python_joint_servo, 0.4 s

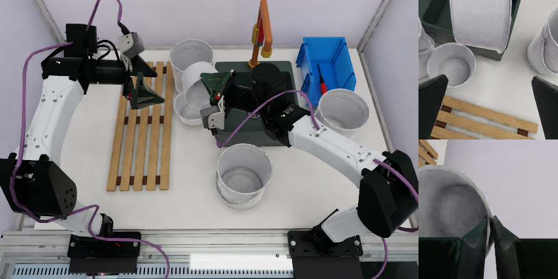R joints 37 84 61 14 -30 -87, 349 23 312, 39 91 -14, 17 8 98, 5. L joints -4 89 88 -48 64 40, 338 142 301, 23 -91 -33, -96 -28 9, 87. Camera -171 1 943, 48 1 -88, 0 -100 -1
right.servo_j([0.641, 1.473, 1.069, 0.244, -0.523, -1.520])
right.gripper.move(0.005)
left.servo_j([-0.067, 1.558, 1.536, -0.831, 1.115, 0.699])
left.gripper.move(0.087)

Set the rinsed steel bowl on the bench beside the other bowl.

right.servo_j([0.666, 1.506, 1.162, 0.165, -0.581, -1.525])
right.gripper.move(0.000)
left.servo_j([-0.067, 1.577, 1.573, -0.845, 1.105, 0.701])
